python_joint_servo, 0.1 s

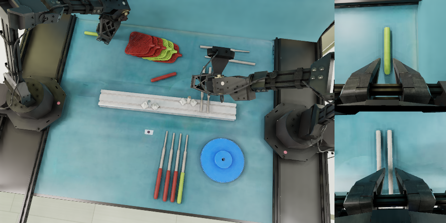R joints -10 8 37 -34 46 105, 141 -156 40, 41 0 -91, -2 -100 -1, 19. L joints 47 28 10 25 76 -142, 319 287 29, 2 56 -83, 100 -4 0, 20. Camera -239 -27 897, 29 2 -96, 11 -99 1
right.servo_j([-0.167, 0.144, 0.638, -0.589, 0.806, 1.824])
right.gripper.move(0.019)
left.servo_j([0.828, 0.490, 0.182, 0.441, 1.326, -2.473])
left.gripper.move(0.020)

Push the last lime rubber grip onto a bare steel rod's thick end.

right.servo_j([-0.170, 0.172, 0.630, -0.583, 0.802, 1.818])
right.gripper.move(0.018)
left.servo_j([0.834, 0.531, 0.167, 0.441, 1.326, -2.476])
